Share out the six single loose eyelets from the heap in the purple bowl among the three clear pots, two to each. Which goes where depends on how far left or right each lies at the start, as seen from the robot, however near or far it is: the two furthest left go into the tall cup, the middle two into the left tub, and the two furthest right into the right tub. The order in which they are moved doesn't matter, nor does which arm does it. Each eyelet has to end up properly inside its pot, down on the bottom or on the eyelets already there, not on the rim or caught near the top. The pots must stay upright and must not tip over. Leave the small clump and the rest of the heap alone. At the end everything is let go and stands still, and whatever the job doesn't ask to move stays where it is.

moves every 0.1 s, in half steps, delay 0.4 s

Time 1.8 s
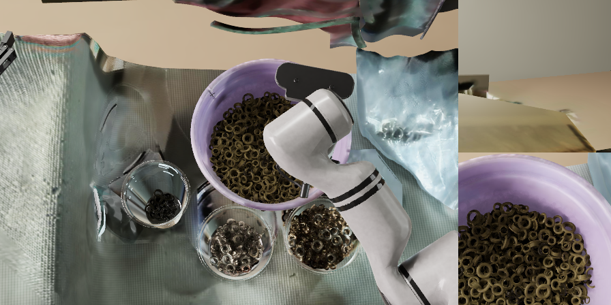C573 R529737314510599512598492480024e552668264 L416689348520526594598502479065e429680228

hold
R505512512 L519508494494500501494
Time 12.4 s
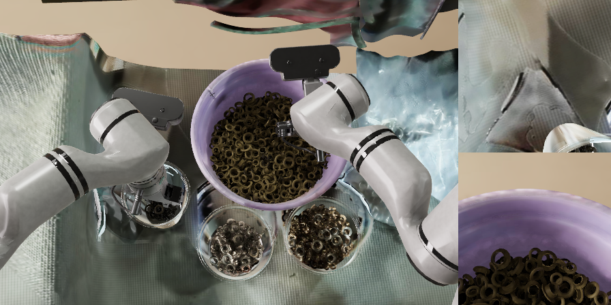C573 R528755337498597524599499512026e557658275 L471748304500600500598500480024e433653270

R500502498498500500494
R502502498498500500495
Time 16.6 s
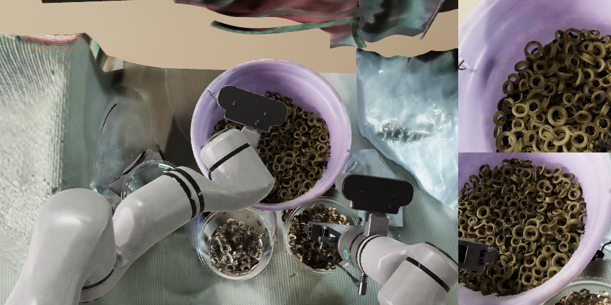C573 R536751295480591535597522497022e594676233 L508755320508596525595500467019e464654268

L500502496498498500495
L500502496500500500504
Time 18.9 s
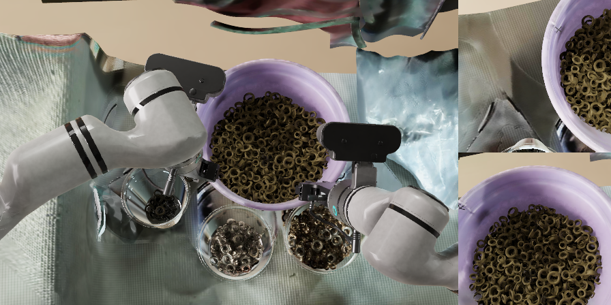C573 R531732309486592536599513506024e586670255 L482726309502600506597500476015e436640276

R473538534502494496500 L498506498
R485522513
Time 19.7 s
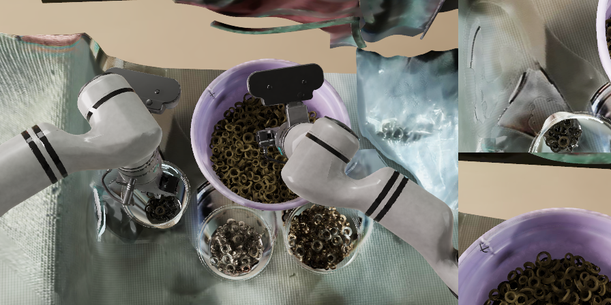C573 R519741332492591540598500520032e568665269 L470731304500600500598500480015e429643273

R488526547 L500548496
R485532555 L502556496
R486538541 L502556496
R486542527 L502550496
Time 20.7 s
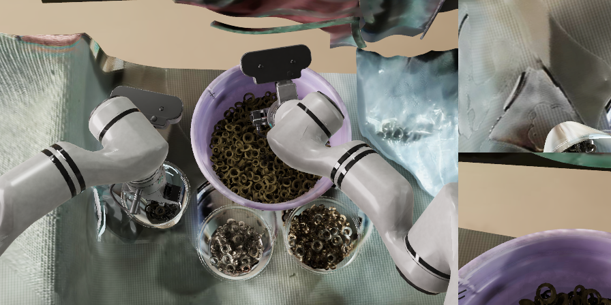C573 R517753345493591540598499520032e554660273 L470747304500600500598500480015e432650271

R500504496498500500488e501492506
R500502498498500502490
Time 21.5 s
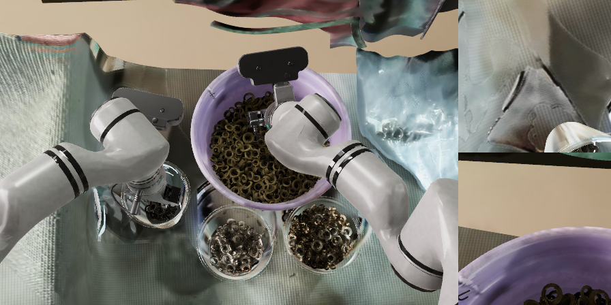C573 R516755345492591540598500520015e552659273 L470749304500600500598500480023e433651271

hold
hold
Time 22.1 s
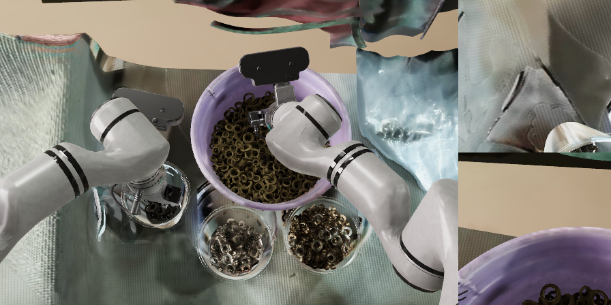C573 R516755345492591540598500520015e552659273 L470749304500600500598500480023e433651271

R498436478496502498500 L496414504
R503418470494506497500 L492390503
R494412453492506497500 L471382511508496501500
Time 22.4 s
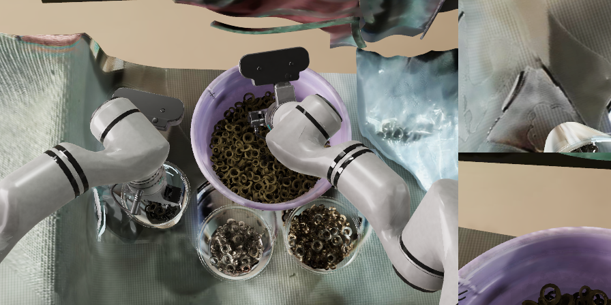C573 R516754345492591540598500520015e553659273 L470748304500600499598500480023e433650271

R492416435492506497500 L451384514514494499500
R480444410488508499500 L424402517522490500540
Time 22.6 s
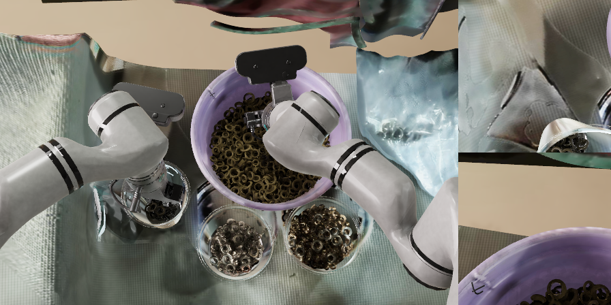C573 R514749342492592538598501519015e556658274 L471741304501600499598499480023e431647272

R479472398484510499500 L412418522526488498540e408472453
R474492387484508499500 L420444517520490500529e428486455
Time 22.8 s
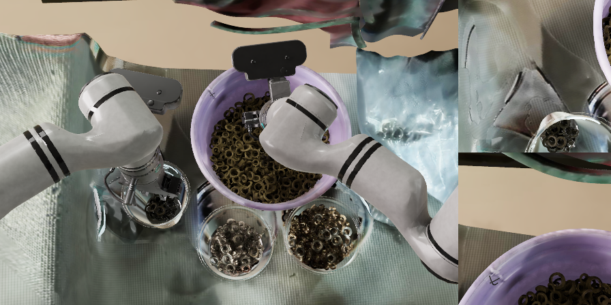C573 R514740338493593536599500517015e560657276 L471729304501600500598499480023e428642273

R468498385486508499500e481510492 L439464510514490501510
R471506383484508499500e475508492 L469484505508494501500
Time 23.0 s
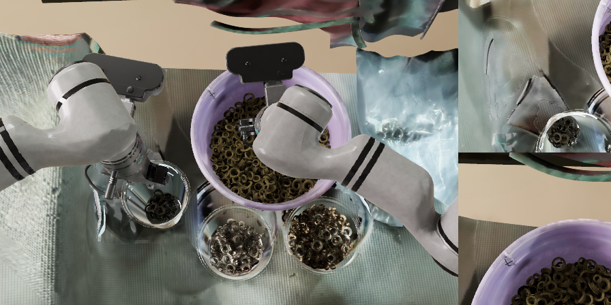C573 R512732330495594533599501514015e561656276 L466717305502600507598499482029e420636272

R470504387484508499500 L486496503
R476536413488506499500 L496500500
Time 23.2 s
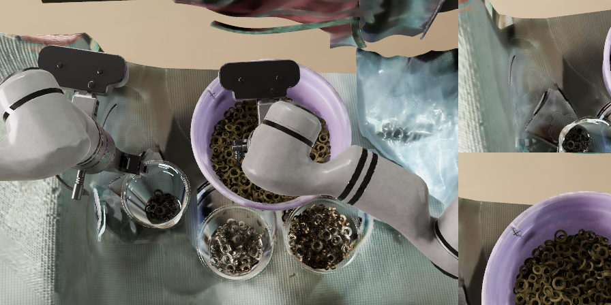C573 R510730319497596528600501509015e560657276 L458710308503599516599499485059e412633268

R480568438492500499500 L496500500
R493566469e497510490
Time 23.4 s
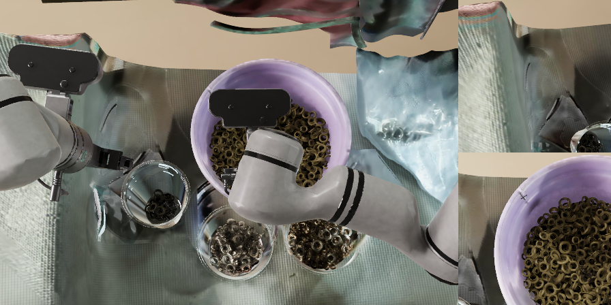C573 R507730306498597522600501505015e558658275 L454707309503598520599500488064e408632265

R497550490e502496504
R501522506
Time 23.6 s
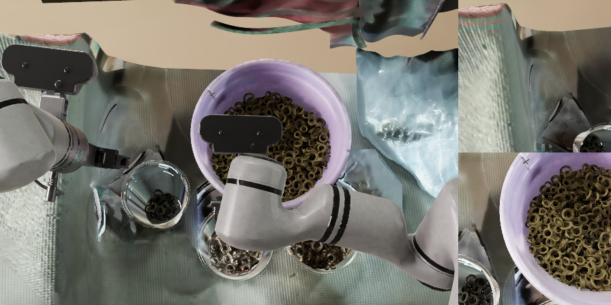C573 R505731298499598518600500501015e556659274 L453706309503598520599500489064e407632264

R502506502
hold
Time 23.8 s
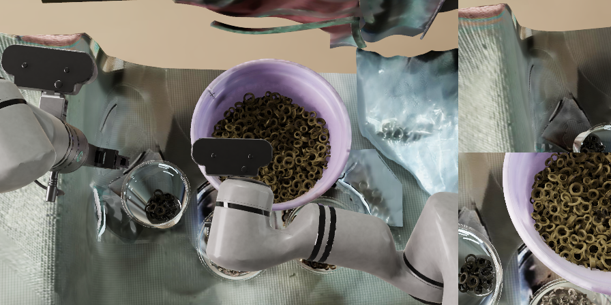C573 R503739290500599515600500501015e554662271 L453706309503598521599500489064e407632264

hold
R500514502
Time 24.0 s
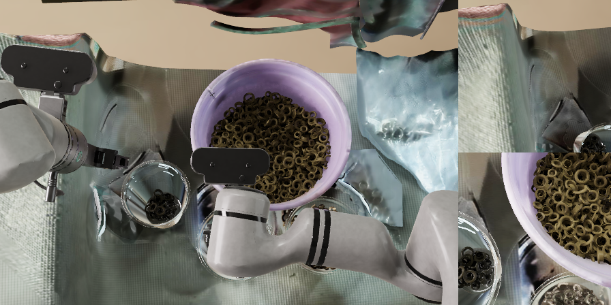C573 R502744290500599514600500502015e554662271 L453706309502598521599500489064e407632264

R500528502
R500540498
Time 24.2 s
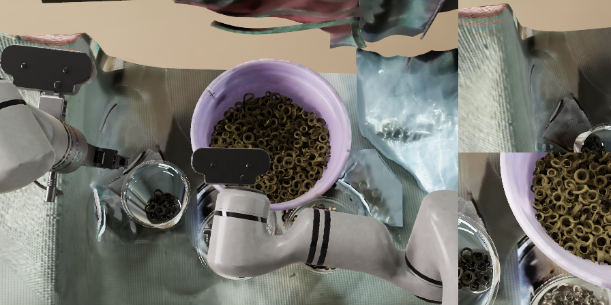C573 R502744290500599514600500501015e554662271 L453706309502598521599500489064e407632264

R500548498e494498499
R500548498e494494503
R500538504
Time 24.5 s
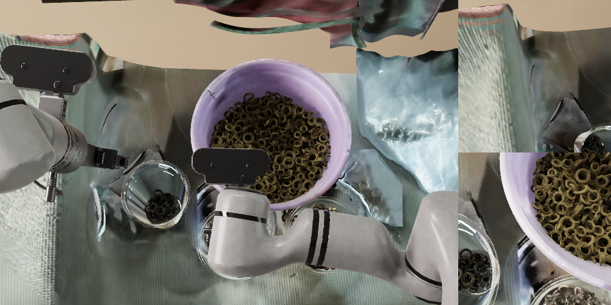C573 R502746290500599515600500501015e554663271 L453706309502598521599500489064e407632264

R498528502
R496522498
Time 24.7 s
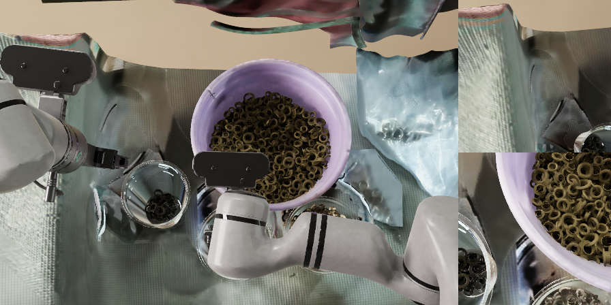C573 R502751290500599515600500501015e554663270 L453706309502598521599500489064e407632264

R498512498498502500514
R500504498498502500507e497492508
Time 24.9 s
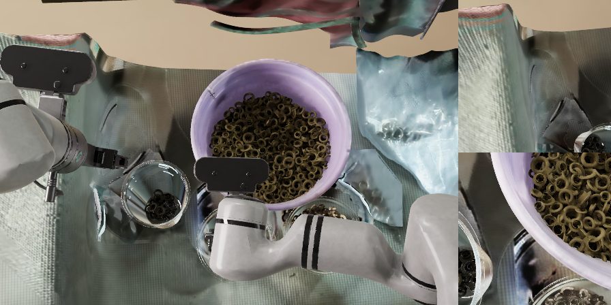C573 R503754290500599514600500501015e554663270 L453706309502598521599500489064e407632264

Re499490508
hold
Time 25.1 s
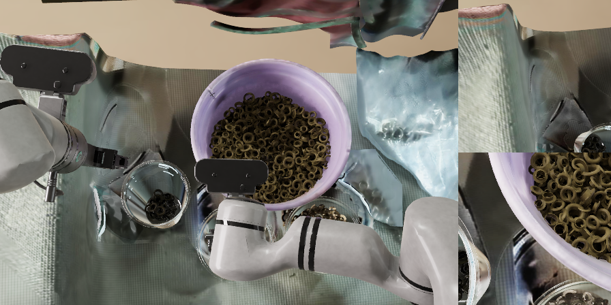C573 R502758290500599515600500501015e553664269 L453706309502598521599500489064e407632264

hold
hold
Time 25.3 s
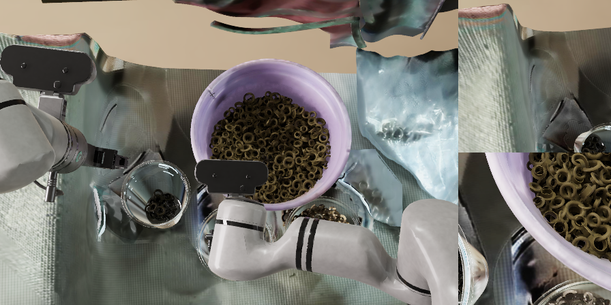C573 R503759290500599514600500500021e552664269 L453706309502598521599500489064e407632264

hold
hold
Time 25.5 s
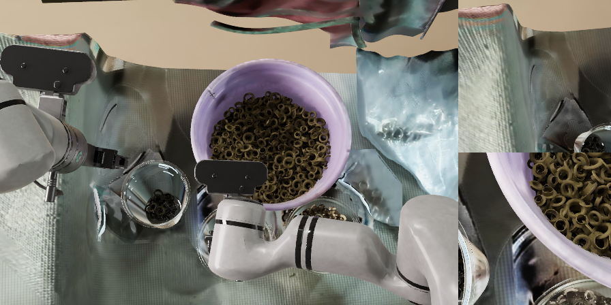C573 R502759290500599514600500500022e552663270 L453706309502598521599500489064e407632264

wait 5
R500474500
R500450500
R502416504
R504392504
R514396519500506500500
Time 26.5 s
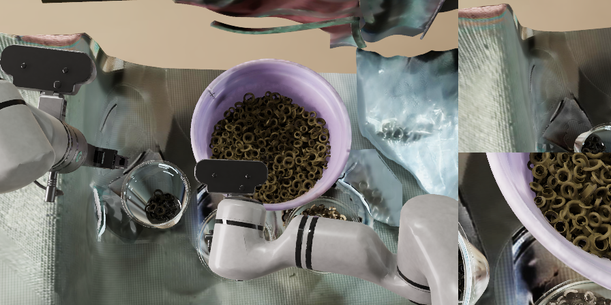C573 R502758290500599514600500500022e552662270 L453706309502598521599500489064e407632264

R527410533500514500500e521446536
R544452548498526498500e528462525
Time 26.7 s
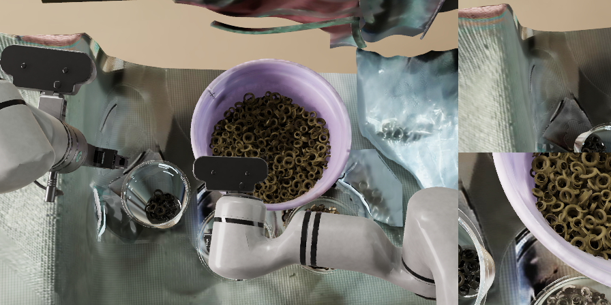C573 R502754290500599514600500501022e553661272 L453706309502598521599500489064e407632264

R549484557496532500500
R555514557494532499500
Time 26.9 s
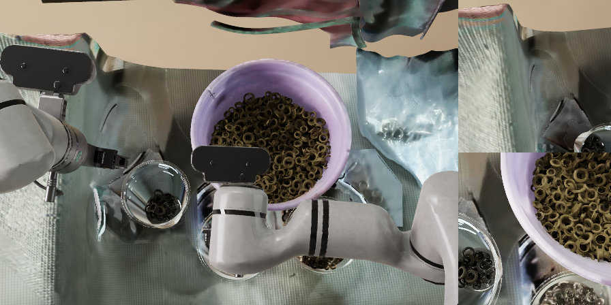C573 R502740290499599513600501500022e555656276 L453706309502598521599500489064e407632264

R553528557496528500500
R542534544496520500500
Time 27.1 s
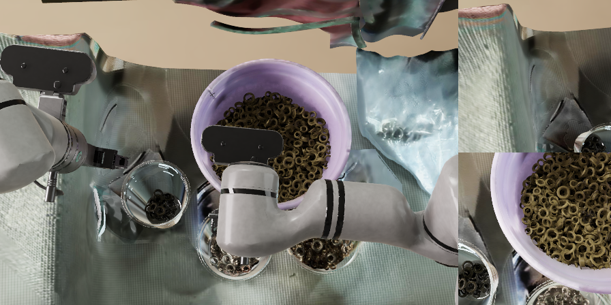C573 R505732293500599512600501493022e557651279 L453706309502598521599500489064e407632264

R531534533498510502500
R517520516
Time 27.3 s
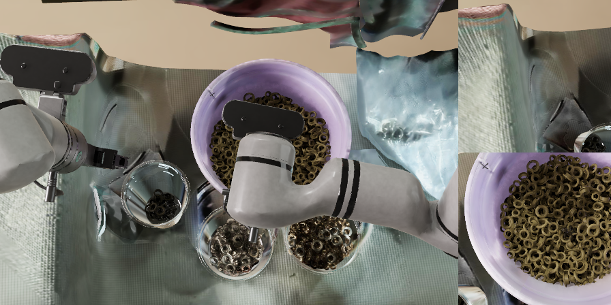C573 R510732299502599511598500482022e560650280 L453706309502598521599500489064e407632264

R508506505
hold
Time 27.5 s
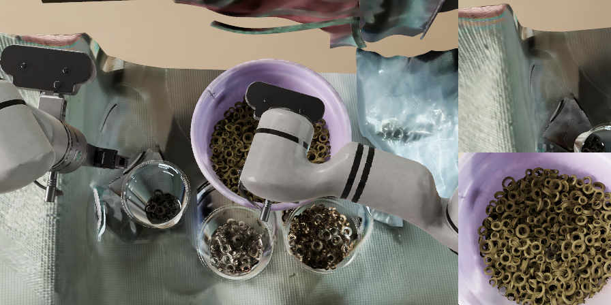C573 R516735305503600509596500473022e562650280 L453706309502598521599500489064e407632264

hold
R505514511
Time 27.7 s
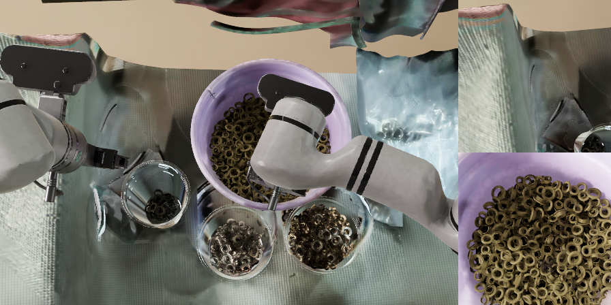C573 R518738308502600509596500471022e563651279 L453706309502598521599500489064e407632264

R508528521
R511544529
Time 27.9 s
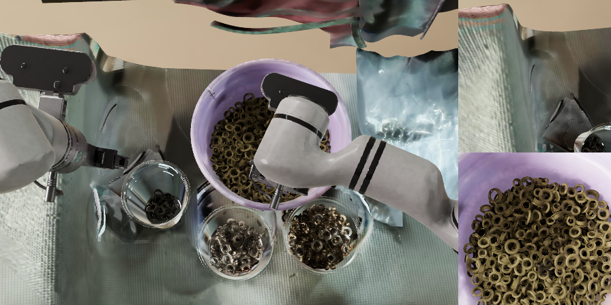C573 R518738308502600509595500470022e564651279 L453706309502598521599500489064e407632264

R511554531
R506554521
R501552510
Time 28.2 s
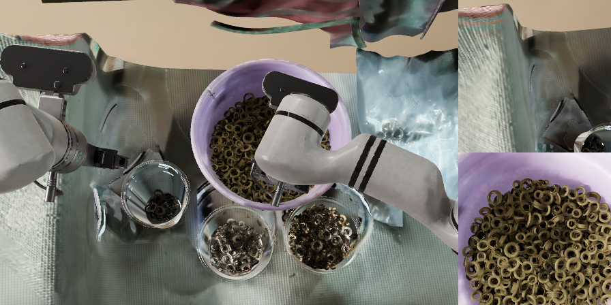C573 R519739309502600509595501470022e564651279 L453706309502598521599500489064e407632264

R498540502
R498526500
